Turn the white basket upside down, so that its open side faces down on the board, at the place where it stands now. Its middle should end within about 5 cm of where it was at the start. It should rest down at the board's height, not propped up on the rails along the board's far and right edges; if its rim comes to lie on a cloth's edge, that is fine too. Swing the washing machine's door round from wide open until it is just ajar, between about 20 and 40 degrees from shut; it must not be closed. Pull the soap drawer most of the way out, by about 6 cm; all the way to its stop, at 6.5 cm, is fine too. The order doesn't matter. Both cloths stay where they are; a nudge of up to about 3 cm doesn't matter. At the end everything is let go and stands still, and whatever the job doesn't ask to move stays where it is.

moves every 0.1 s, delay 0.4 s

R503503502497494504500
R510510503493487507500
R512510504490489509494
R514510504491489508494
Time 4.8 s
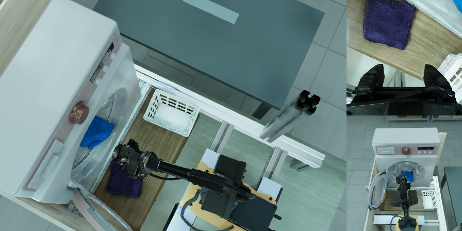C575 R476751284504600507494493600056

R515510504491489508494
R515510504491489509500
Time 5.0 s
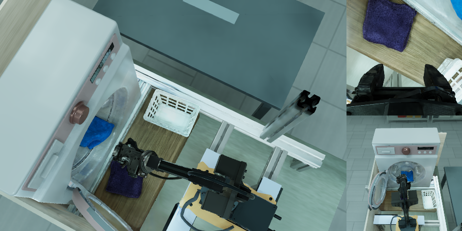C575 R475751285500600505485495599056

R514510506491490509500
R515510506490490508500
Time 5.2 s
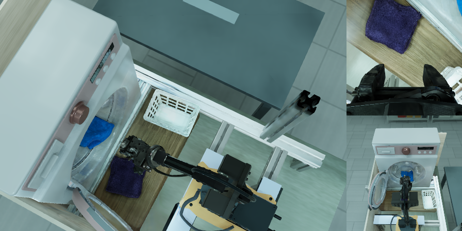C575 R477753286493600498475500597052

R515510505490489508500
R517512504489489507500
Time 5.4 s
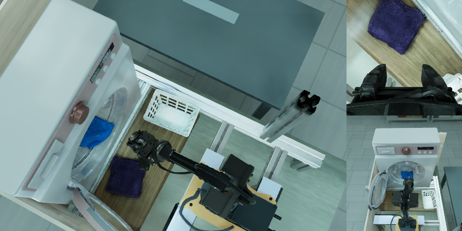C575 R479754287487599492465503593049

R517511503488489507494
R517510504488490507494
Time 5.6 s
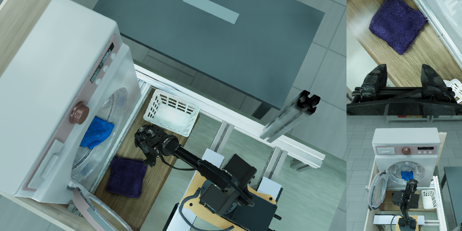C575 R480755290480597486455503589048

R516509506488489508495
R516508506488489509500
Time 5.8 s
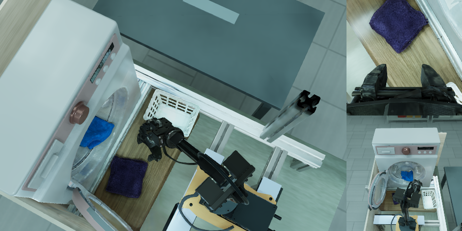C575 R483756292475595480445504584048

R514507509489489509500
R515507508489489509500
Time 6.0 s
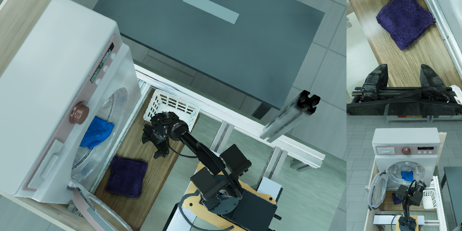C575 R486758293474592471437507577044

R516507509489488509500
R519507509489487509500
